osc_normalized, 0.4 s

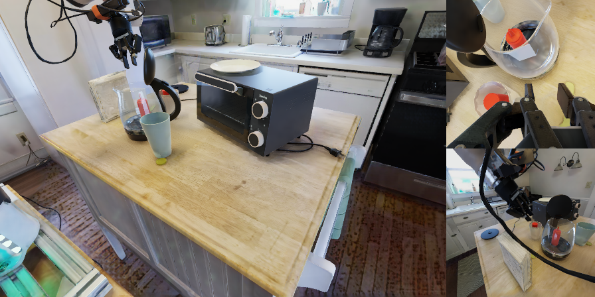R 576 208 225, -35 -47 -81, -41 85 -32, 33. Camera 33 -565 399, 69 47 -55, 54 -84 -4

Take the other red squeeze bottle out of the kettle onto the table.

[-0.126, -0.029, 0.051, 0.066, -0.292, -0.357, 0.40]
